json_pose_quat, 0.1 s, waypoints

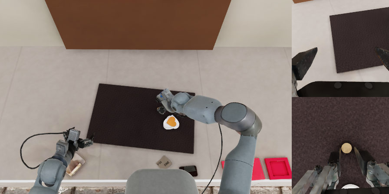R 621 -45 27, 31 30 -90, 69 -72 0, 28. L 422 337 191, 79 -20 -58, -26 -96 -3, 101. Camera -7 32 1353, 47 0 -88, 1 -100 0
{"right": {"position": [0.621, -0.045, 0.027], "rotation": [0.081, -0.905, -0.365, -0.204], "gripper": 0.028}, "left": {"position": [0.422, 0.337, 0.191], "rotation": [0.046, 0.879, -0.126, 0.457], "gripper": 0.101}}

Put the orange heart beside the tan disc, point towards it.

{"right": {"position": [0.620, -0.046, 0.035], "rotation": [0.082, -0.905, -0.365, -0.204]}}
